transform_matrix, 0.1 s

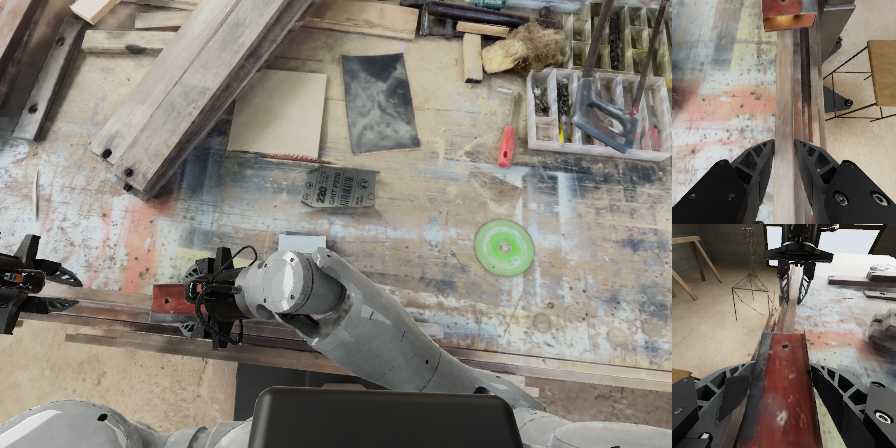R 180 264 88, -5 80 -60, 100 6 0, 63. L 190 470 64, -2 -38 -93, -100 6 0, 21. Camera 101 22 824, 29 1 -96, 4 -100 0
right matrix: -0.039 0.998 -0.051 0.180 0.597 0.064 0.800 0.264 0.802 0.001 -0.598 0.088; gripper: 0.063
left matrix: -0.057 -0.998 -0.020 0.190 -0.925 0.060 -0.375 0.470 0.376 -0.003 -0.927 0.064; gripper: 0.021

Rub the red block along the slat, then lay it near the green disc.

right matrix: -0.042 0.998 -0.051 0.179 0.598 0.066 0.799 0.269 0.801 0.003 -0.599 0.088; gripper: 0.046
left matrix: -0.056 -0.998 -0.022 0.190 -0.925 0.060 -0.375 0.470 0.376 0.000 -0.927 0.064; gripper: 0.005
